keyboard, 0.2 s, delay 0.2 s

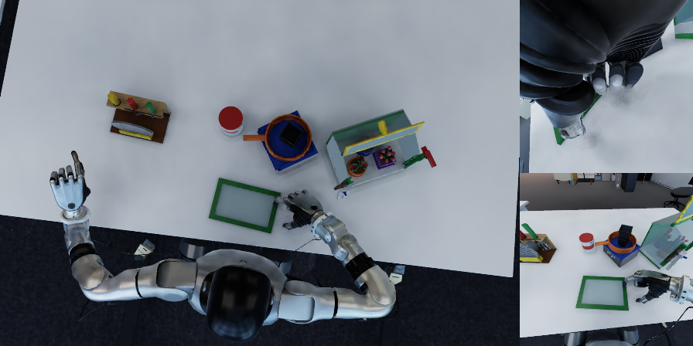R 58 1448 104, -54 80 -27, 41 -3 -91, 51, tips -16 -65 136, -16 -129 133, 0 -81 80, 14 -82 76, 29 -85 72. L -445 1323 224, -9 26 96, 10 -96 27, 53, tips -11 59 137, -13 126 133, -1 80 80, 14 84 74, 31 84 74. Camera 1461, 0 99 15, 100 0 0

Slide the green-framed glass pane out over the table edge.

R> a1 x2 L> x1
